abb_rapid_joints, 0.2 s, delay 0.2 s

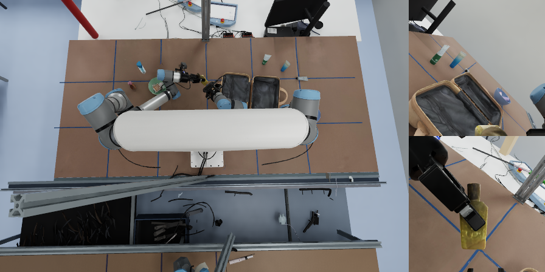R joints 14 -57 121 -89 58 31, 423 -36 259, 71 17 -69, 53 -76 36, 30. L joints -41 -134 -59 -207 -125 -68, 497 23 235, 0 -96 -27, -71 -18 68, 27. Camera -175 29 1620, 18 0 -98, -3 -100 0
T_ROB_R: MoveAbsJ [14.2,-57.2,121.1,-88.7,57.9,31.2], vmax, fine, tool0;
T_ROB_R: g_MoveTo 29.8;
T_ROB_L: MoveAbsJ [-41.3,-133.6,-58.7,-207.1,-124.8,-68.5], vmax, fine, tool0;
T_ROB_L: g_MoveTo 27.1;

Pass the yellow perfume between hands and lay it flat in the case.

T_ROB_R: MoveAbsJ [14.2,-57.5,121.4,-88.3,58.1,31.0], vmax, fine, tool0;
T_ROB_R: g_MoveTo 30.0;
T_ROB_L: MoveAbsJ [-41.4,-134.4,-57.7,-208.0,-124.7,-69.1], vmax, fine, tool0;
T_ROB_L: g_MoveTo 0.2;
